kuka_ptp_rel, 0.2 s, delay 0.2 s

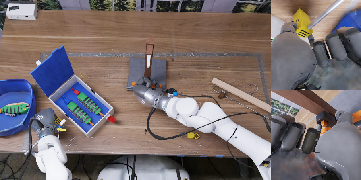R joints -24 -45 -54 -118 -125 34 4, 566 -4 117, 95 -10 -30, -11 -99 0, 44, tips -76 -134 228, -74 -189 229, -35 -148 128, -15 -150 123, 1 -156 118. L joints 84 38 4 -133 64 53 -35, 415 358 49, 6 -7 -100, 67 74 -1, 32, tips -58 150 220, -58 191 221, -27 155 120, -5 155 118, 13 161 109. Camera 53 51 1195, 40 -1 -92, -1 -100 0

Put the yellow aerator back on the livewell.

R: PTP_REL {A1 -3.62, A2 -1.81, A3 0.96, A4 -3.90, A5 0.54, A6 -2.23, A7 4.55}
R: GRIP(46.4)
L: GRIP(0.0)
